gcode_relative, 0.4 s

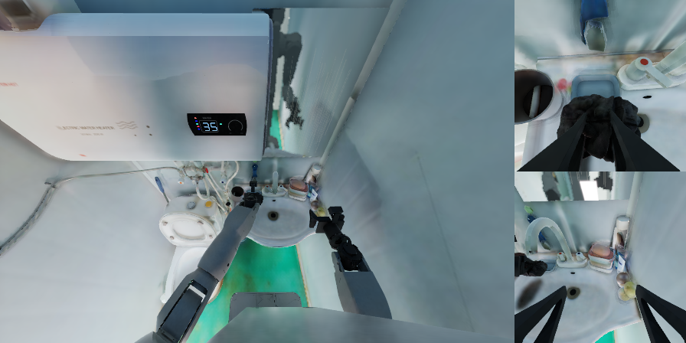R 452 -233 401, 93 3 -36, 2 -100 -3, 89. L 644 81 226, 68 -6 -73, -8 -100 1, 30. Base. Camera 156 59 1021, 66 0 -75, 0 -100 0

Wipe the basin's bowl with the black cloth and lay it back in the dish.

T2 G91 G1 X3.0 Y0.8 Z3.0 A0.0 B-0.5 C0.1 S0.0
